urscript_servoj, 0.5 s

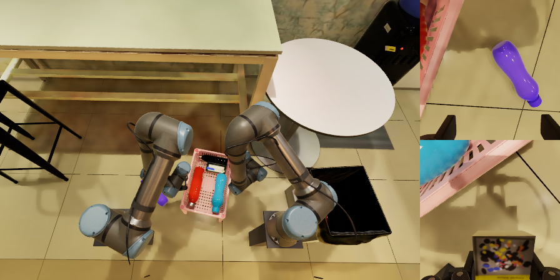R joints -50 -158 -128 3 90 -6, 340 -280 289, -13 -14 -98, 72 -70 0, 54. L joints -114 -156 -129 11 107 142, 310 182 324, 3 30 -95, -23 93 29, 87. Camera -124 -24 1691, 48 -2 -88, 1 -100 2
servoj([-0.8744, -2.7513, -2.2343, 0.0533, 1.5639, -0.1004]) # right
rq_move(97) # right
servoj([-1.9977, -2.7154, -2.2551, 0.1838, 1.8669, 2.4816]) # left
rq_move(1) # left

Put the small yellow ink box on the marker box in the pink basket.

servoj([-0.7364, -2.4940, -2.0861, -0.3494, 1.4966, -0.3962]) # right
rq_move(214) # right
servoj([-1.4011, -3.0221, -2.2770, 0.5937, 1.6563, 2.6628]) # left
rq_move(0) # left
